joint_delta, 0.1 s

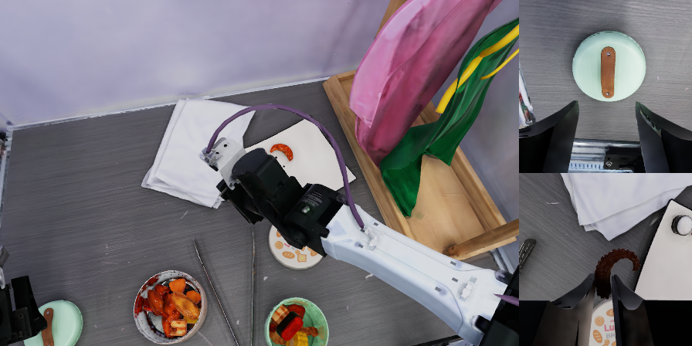R joints 37 105 82 -22 2 -3, 393 -22 141, 59 40 -70, 61 -79 7, 18. L joints 25 83 61 -52 7 22, 250 418 102, 29 1 -96, 5 -100 1, 57. Camera 147 2 769, 42 -10 -90, -22 -98 0

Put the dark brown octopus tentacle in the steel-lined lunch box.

R581509498505414430482 L500500500500500500501
